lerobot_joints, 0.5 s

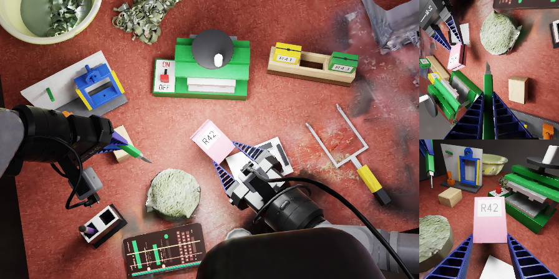R joints -25 -47 77 -109 61 38 5, 345 -23 74, 75 58 -31, 63 -77 10, 54. L joints -38 66 -34 -95 -77 -68 52, 369 176 154, -3 -59 -81, -25 78 -57, 16. Camera 133 36 1120, 23 -3 -97, -12 -99 0
{"right_j1.pos": -24.8, "right_j2.pos": -46.9, "right_j3.pos": 77.1, "right_j4.pos": -109.0, "right_j5.pos": 61.0, "right_j6.pos": 37.8, "right_j7.pos": 5.3, "right_grip.pos": 52, "left_j1.pos": -37.7, "left_j2.pos": 66.2, "left_j3.pos": -33.9, "left_j4.pos": -95.5, "left_j5.pos": -77.2, "left_j6.pos": -67.9, "left_j7.pos": 52.1, "left_grip.pos": 15}

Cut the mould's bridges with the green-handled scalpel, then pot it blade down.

{"right_j1.pos": -41.2, "right_j2.pos": -62.4, "right_j3.pos": 78.5, "right_j4.pos": -106.2, "right_j5.pos": 60.4, "right_j6.pos": 0.9, "right_j7.pos": 10.4, "right_grip.pos": 13, "left_j1.pos": -27.5, "left_j2.pos": 76.9, "left_j3.pos": -30.5, "left_j4.pos": -113.8, "left_j5.pos": -83.4, "left_j6.pos": -62.0, "left_j7.pos": 72.0, "left_grip.pos": 0}
